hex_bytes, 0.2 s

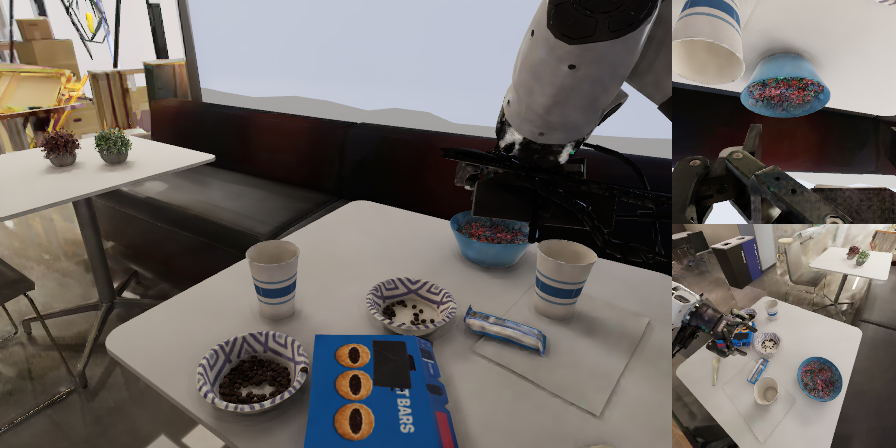R 245 221 580, 16 70 70, -97 -3 26, 88. Camera 445, 0 41 91, 100 1 0

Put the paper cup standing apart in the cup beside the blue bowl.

8E4A547437C57FA7CC00F
